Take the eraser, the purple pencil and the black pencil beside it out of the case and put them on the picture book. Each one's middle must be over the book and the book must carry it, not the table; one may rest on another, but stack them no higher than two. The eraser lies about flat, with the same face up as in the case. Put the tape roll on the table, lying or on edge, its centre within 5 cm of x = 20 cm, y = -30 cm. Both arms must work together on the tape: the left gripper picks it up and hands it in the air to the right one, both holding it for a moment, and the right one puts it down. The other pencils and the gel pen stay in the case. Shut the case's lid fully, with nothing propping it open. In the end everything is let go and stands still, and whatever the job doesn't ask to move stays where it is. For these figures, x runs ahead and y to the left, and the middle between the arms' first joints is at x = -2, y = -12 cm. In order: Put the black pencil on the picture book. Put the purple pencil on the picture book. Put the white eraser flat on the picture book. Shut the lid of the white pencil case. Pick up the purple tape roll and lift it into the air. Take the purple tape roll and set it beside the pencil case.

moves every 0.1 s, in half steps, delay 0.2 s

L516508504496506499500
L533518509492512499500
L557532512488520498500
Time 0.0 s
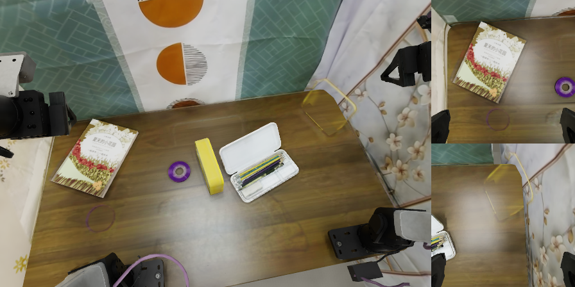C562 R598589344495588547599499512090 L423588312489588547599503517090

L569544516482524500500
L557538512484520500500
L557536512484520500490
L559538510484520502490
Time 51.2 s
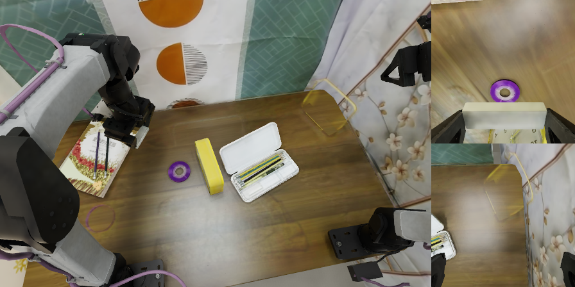C562 R598589344495588547599499512090 L446629328500600493528507596063

L416492494508484501490
L416502492508484501490
L418510495508486501490
L420518495508486503490
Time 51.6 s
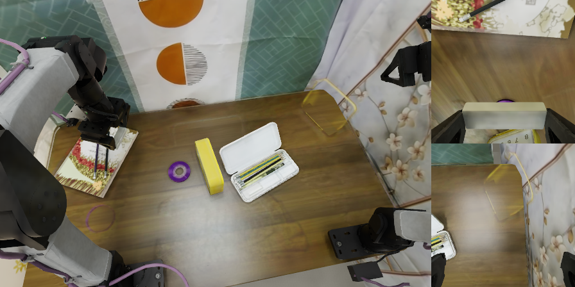C562 R598589344495588547599499512090 L432630327501600493516507598063

L442510498510492503490
L444520498508492503490
L440530498506490503490
L430538496506488503490
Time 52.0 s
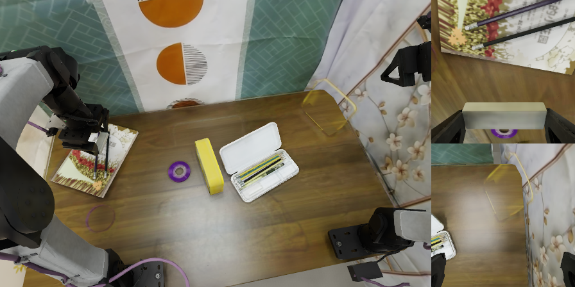C562 R598589344495588547599499512090 L421635325502600494507506600063

L442532498506490503490
L444536498506492503490
L442540498506490503490
L432548495504488503490
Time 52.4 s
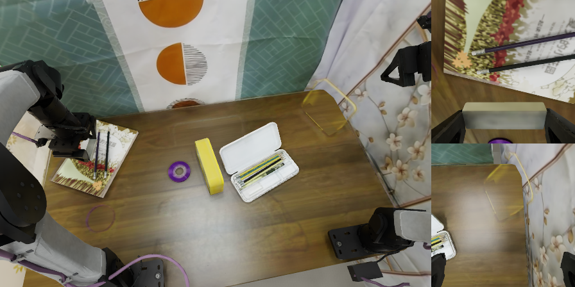C562 R598589344495588547599499512090 L411641323502600495499505600063

L444538496504490503490
L452540499504494503490
L459540502505496505490
L460544500505496505490
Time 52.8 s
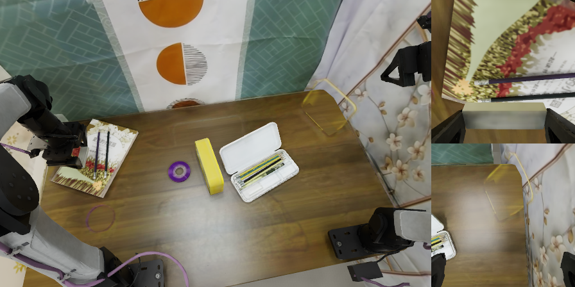C562 R598589344495588547599499512090 L402649321503600495490505599063

L462540499504496503490
L469532502503498505490
L481524507505500505490
L491522507503502505490
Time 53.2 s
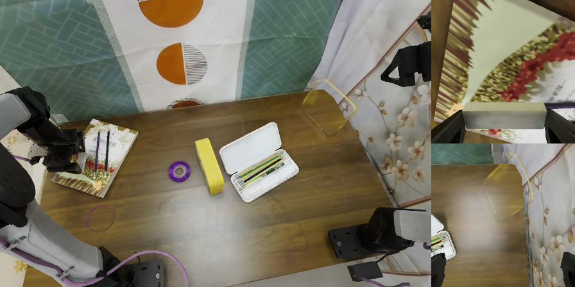C562 R598589344495588547599499512090 L398656321503600495487505599063

L491518505
L491516505
L494514503
L494514501
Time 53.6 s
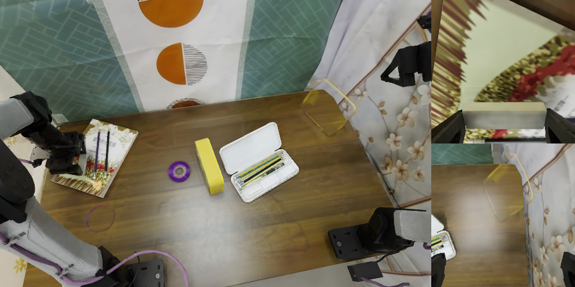C562 R598589344495588547599499512090 L398660321502600496487504599063

L494514501
L494510501
L494504501
L494500501
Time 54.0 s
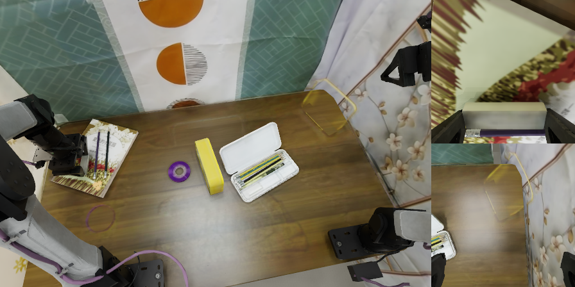C562 R598589344495588547599499512090 L398662321502600496487504599063

L494498501
L494498499
L496498499
L496498499
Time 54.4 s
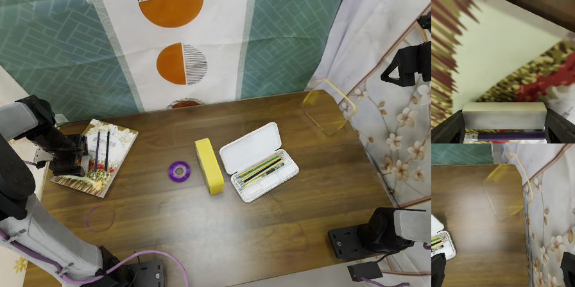C562 R598589344495588547599499512090 L397663321502600497487503599063

L496498499
hold
hold
R490506503498492498500 L498498500502500500507
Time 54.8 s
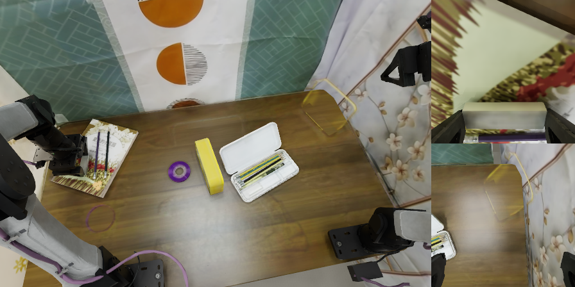C562 R598589344495588547599499512090 L397663321501600496488504599063

R481514503497486495500
R463526507493472491500 L500496500502500500514
R452538512489462488500 L502494500502500500511
R445546515486456486500 L504466503502500498509
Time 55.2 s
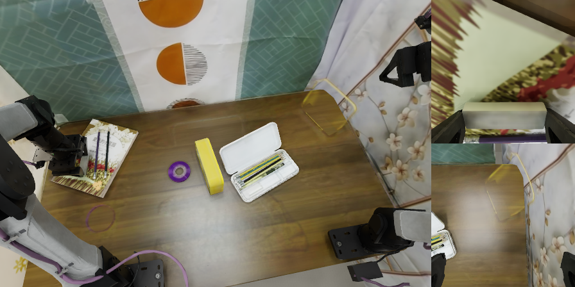C562 R595589344494588546598498517090 L397663321501600497488504599067

R445548515486454484500 L506440503
R450542513490458484493 L535432507
R456538510492462487493 L561430514506502499500
R462534509492466487500 L581442515506502497500
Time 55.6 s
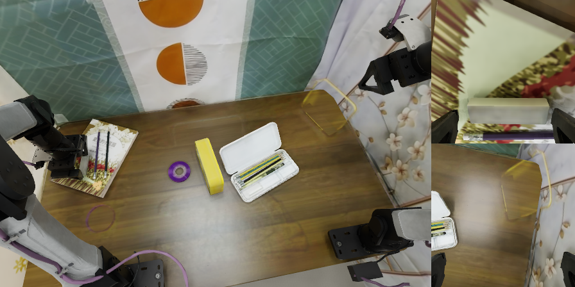C562 R586596346490592538592494539087 L397660321502600496488505599075

R464534509492466487494 L599460512503502492500
R463534507492466487494 L602474504501500490500
R463532507493466489500 L605480500500498488500
R473522504495476491500 L575480500501496490500
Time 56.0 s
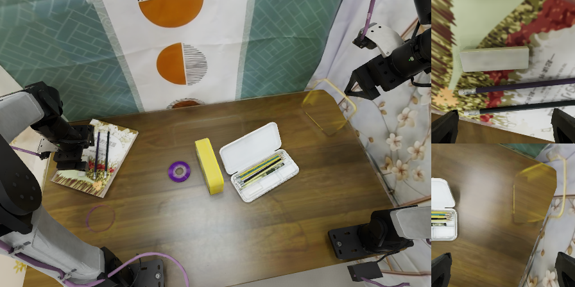C562 R580600347489594532584492554078 L409654324501600498493502600075

R473522504495476491490 L575478500503496492508
R469526504493472491490 L579478497503496492508
R461528505493468491495 L595478497503496490505
R471522504495476493500 L575478500503498492500
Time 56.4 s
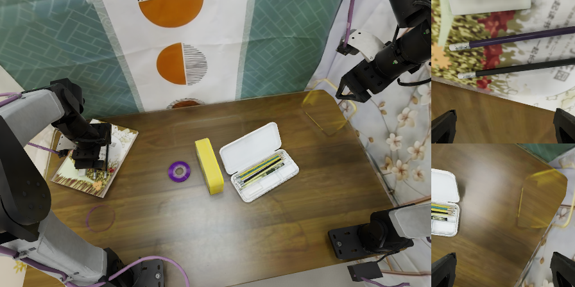C562 R575603347488595528576491564068 L420652324503600498494502600083

R471518504497474492488 L575480498501496490500
R467518504497472492488 L578480493501496490500
R461522505495468491494 L592478489499496490500
R457526506493466491491 L605476486499498490500
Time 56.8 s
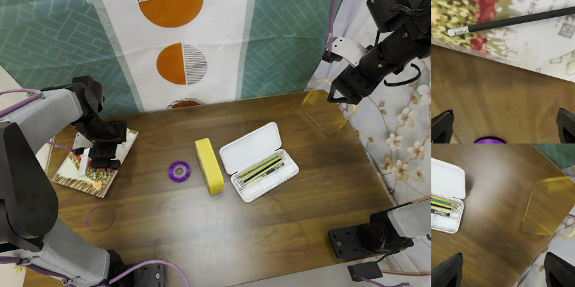C562 R570607348488597523567490574057 L431651325505600499496501600084

R457524506495466491491 L603476484500498488500
R457522504495466491495 L596478481498496488500
R458522500495464491495 L594478477495496489500
R458522500495464491495 L596478475495496489500
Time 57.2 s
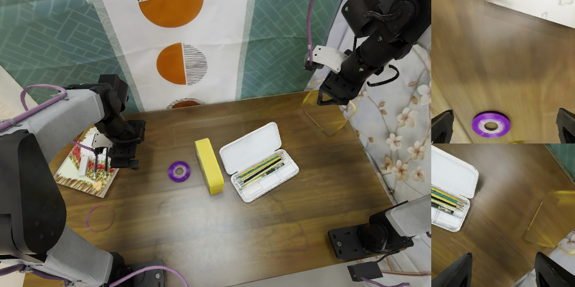C562 R563612348489598517554491584048 L446649324508600499500501600084

R460522498495464491500 L594478475495496489500
R452526497493460489500 L590492474495494489500
R446530497491456489500 L586510474495494489500
R440536494489452488500 L563524481497494492500
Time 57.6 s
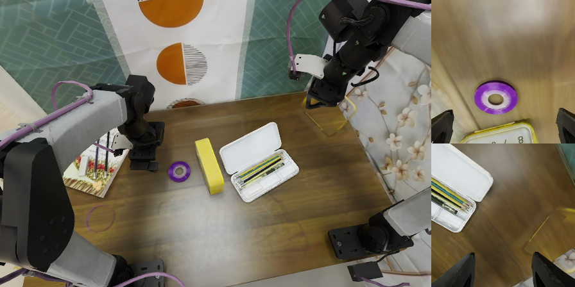C562 R556616348490599513538492592044 L460648322510599498502502600084

R441538490488450486500 L542532490499492492500
R443538486488448486500 L522520499501492492500
R446538482488448486500 L514512502501494494500
R448538479486448486500 L512506502499496494500
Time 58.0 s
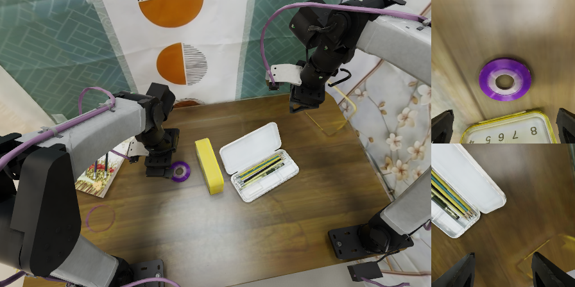C562 R545622348492599507515494599044 L467652319512599497502503600084

R451538477486448486500 L512504500497496495500
R449538475486448486500 L511504495497496495500
R452540471484448484500 L511504495497498495500
R454540467484448484500 L508502497
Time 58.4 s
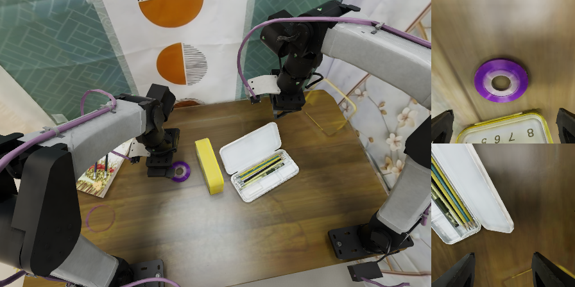C562 R535628347495600502490498600044 L467652320512599498500502600084

R458538468484450484500 L506502497
R476528470486462486500 L505502497
R483526473486468486500
R489524474488472486500
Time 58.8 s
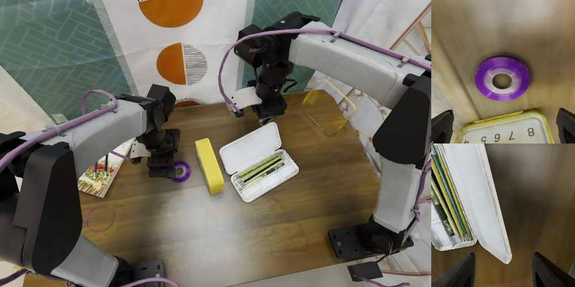C562 R526633344500600497468502595044 L468653319514599497499503600084

R489524474488472486500
R491524475488476488500
R497520475488480488500
R505518478489486488500
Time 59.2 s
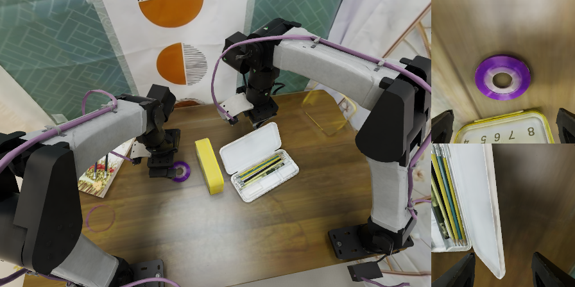C562 R522636343502600496457505590044 L468653319514599497499503600084

R509520479491490491500
R511524479491492491500
R511528479491494491500
R511526479491494491500
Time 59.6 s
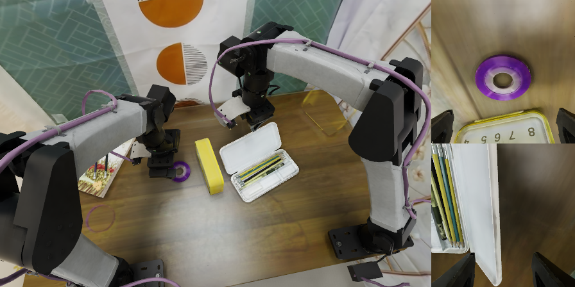C562 R521638343503600495453506588044 L468653319514599497499503600084

R509522481493494491500
R508518483493494493500
R508516483493496493500
R508514483493496493500
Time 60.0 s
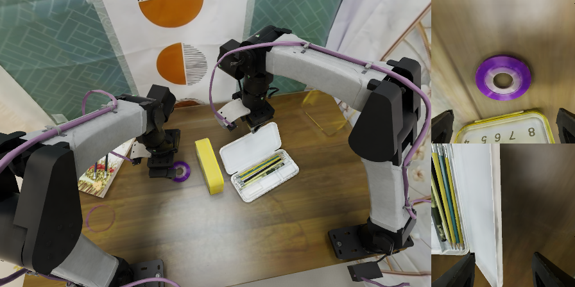C562 R521639342504600494453507588044 L468653319514599497499503600084

R509512481491496491500
R508512483493496493500
R510510485493498493500
R510506489495498495500
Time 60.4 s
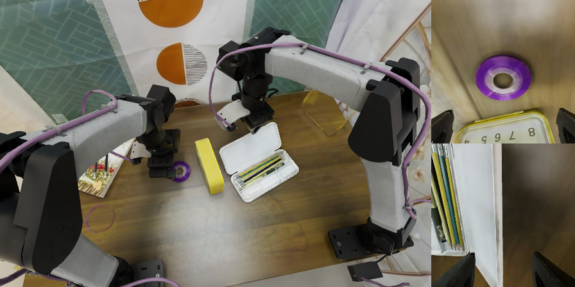C562 R521640341505600493452508587044 L468653319514599497499504600084

R507502493
R505502497
hold
hold
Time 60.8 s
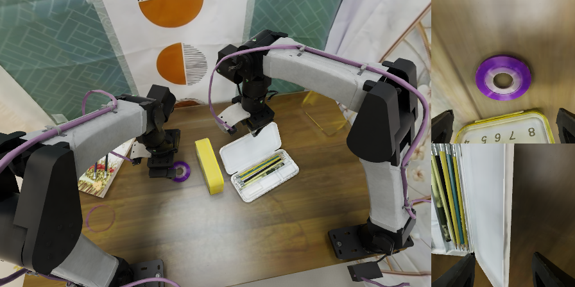C562 R522641340507599492451511587044 L468653319514599497499504600084

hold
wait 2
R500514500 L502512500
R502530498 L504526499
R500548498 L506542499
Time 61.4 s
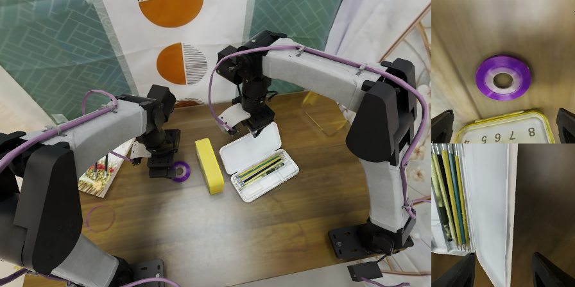C562 R523641340508599491451512586044 L468653319514599497499503600084

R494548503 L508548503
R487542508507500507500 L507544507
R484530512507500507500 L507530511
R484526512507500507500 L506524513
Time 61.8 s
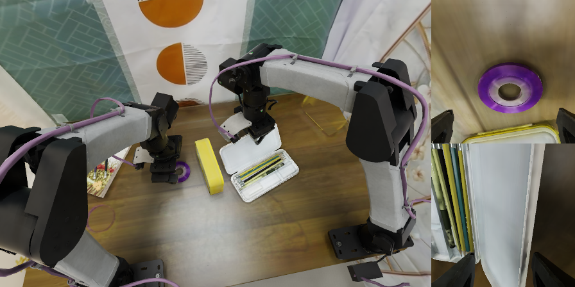C562 R525649337511599488452516586044 L469660317514599494500506600084

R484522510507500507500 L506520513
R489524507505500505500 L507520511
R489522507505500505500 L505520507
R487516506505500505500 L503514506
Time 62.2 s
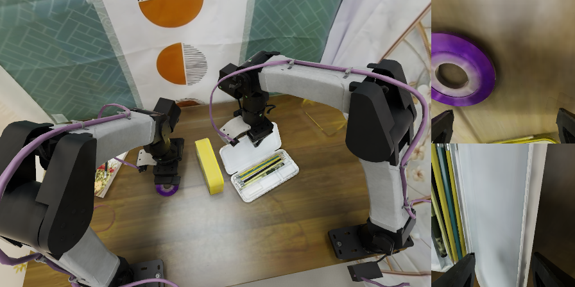C562 R525653338510599489451515586044 L469664318514599496500504600084

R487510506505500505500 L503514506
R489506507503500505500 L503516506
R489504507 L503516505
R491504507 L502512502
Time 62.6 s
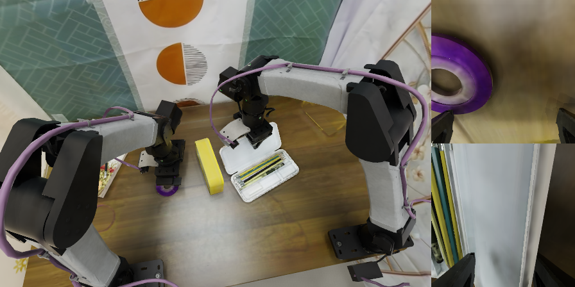C562 R524655338509599489451514586044 L470666318514599496500504600084

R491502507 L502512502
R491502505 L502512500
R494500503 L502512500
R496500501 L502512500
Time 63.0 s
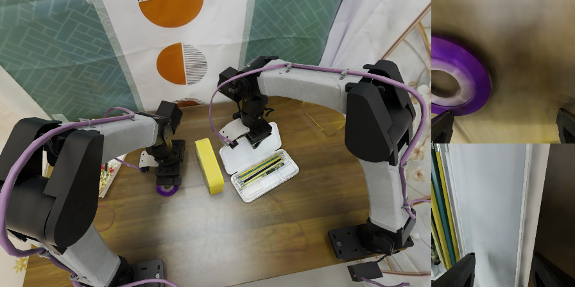C562 R524655338509599490451513586044 L470666318514599496500504600084

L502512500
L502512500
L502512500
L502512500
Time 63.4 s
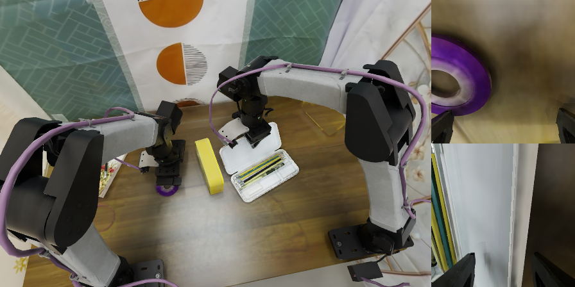C562 R523655339508599491451512586044 L470666318514599496500504600084

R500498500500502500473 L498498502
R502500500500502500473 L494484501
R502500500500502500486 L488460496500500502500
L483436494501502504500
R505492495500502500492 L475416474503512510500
